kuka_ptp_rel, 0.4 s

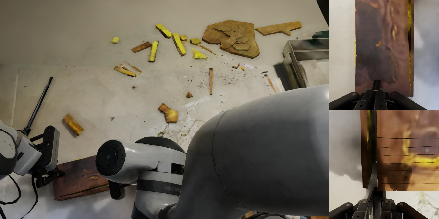R joints 39 15 14 -141 -22 146 -22, 272 34 23, 4 -20 -98, 100 8 2, 17. L joints -5 -2 15 -158 -15 141 109, 322 331 58, -21 -22 -95, -97 -4 22, 0. Camera 147 21 772, 43 -8 -90, -19 -98 0

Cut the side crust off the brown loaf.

R: PTP_REL {A1 0.15, A2 1.14, A3 -0.50, A4 -0.25, A5 -0.97, A6 1.52, A7 0.72}
R: GRIP(0.4)
